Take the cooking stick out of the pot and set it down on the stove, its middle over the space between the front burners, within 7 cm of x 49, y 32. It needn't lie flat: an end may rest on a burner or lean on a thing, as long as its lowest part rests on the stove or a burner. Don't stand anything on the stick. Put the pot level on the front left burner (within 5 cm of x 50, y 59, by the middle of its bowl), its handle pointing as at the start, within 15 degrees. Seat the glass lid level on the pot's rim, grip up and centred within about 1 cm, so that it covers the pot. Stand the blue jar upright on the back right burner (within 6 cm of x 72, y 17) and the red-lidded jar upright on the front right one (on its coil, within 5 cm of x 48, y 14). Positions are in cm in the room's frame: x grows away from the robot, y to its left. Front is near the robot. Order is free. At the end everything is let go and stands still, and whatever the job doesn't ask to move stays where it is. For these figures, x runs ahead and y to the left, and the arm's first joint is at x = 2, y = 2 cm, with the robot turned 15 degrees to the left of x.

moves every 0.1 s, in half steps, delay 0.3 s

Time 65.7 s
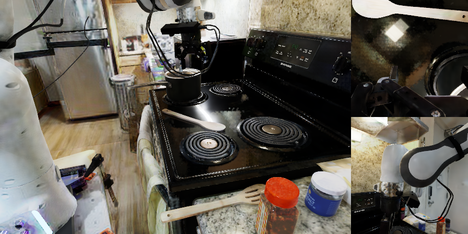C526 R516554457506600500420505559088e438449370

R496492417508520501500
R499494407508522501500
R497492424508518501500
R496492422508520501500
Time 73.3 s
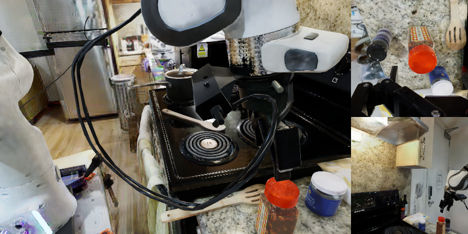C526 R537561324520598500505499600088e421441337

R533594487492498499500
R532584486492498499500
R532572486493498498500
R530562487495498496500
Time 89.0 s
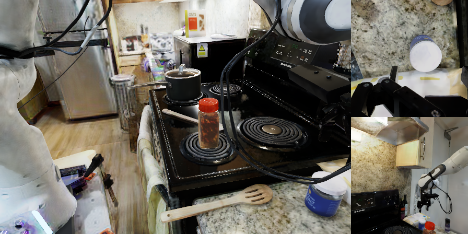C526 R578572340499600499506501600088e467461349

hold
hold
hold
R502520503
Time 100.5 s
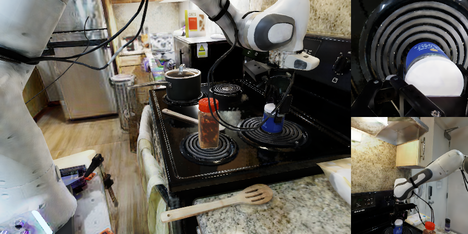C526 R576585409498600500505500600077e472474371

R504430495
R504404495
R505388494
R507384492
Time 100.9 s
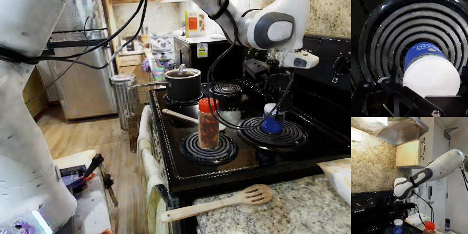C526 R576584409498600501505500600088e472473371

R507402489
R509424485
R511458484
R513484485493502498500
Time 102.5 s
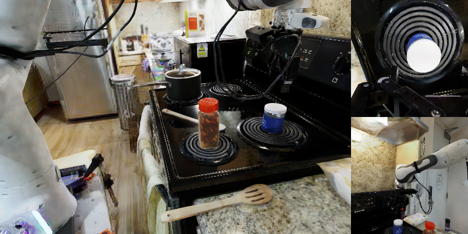C526 R576559408499600500505500600088e466466368

hold
hold
hold
hold
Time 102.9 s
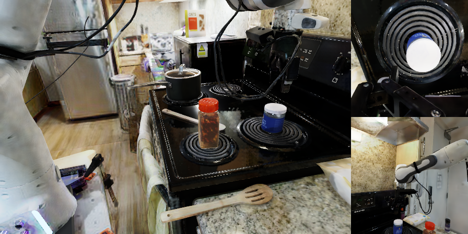C526 R576559408499600500505500600088e466466368

hold
hold
hold
hold
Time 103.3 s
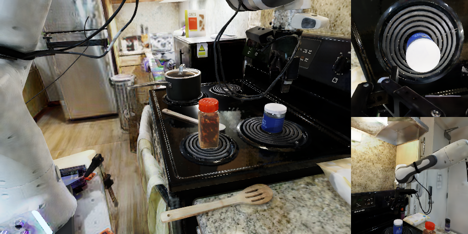C526 R576559408499600500505500600088e466466369

hold
hold
hold
hold
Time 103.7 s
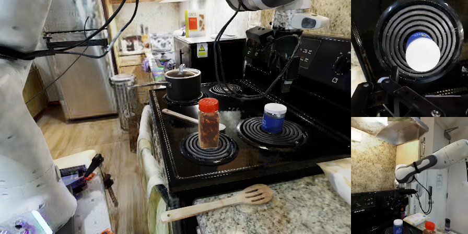C526 R577559408499600500505500600088e466466369

hold
hold
hold
hold
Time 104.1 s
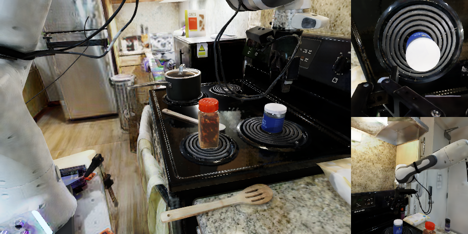C526 R577559408499600500505500600088e466466369

done
